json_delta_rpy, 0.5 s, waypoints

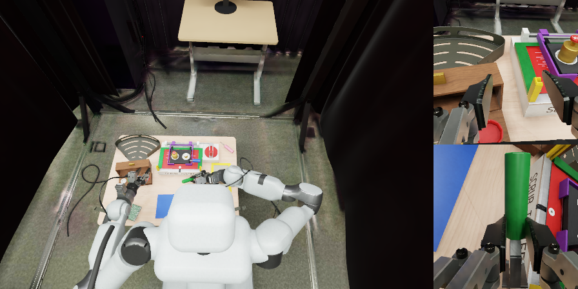R 394 106 117, 21 74 -64, 83 22 51, 20. L 427 365 163, 88 -14 -46, -7 -98 17, 47. Camera -104 -27 1366, 51 0 -86, 3 -100 2

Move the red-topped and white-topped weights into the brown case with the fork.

{"right": {"position": {"x": 16.2, "y": 13.4, "z": 20.9}, "rotation": {"roll": 7.1, "pitch": 2.2, "yaw": -7.2}, "grip": 0.07}, "left": {"position": {"x": -7.2, "y": -55.1, "z": 18.3}, "rotation": {"roll": -5.2, "pitch": -0.3, "yaw": -8.5}, "grip": 0.48}}
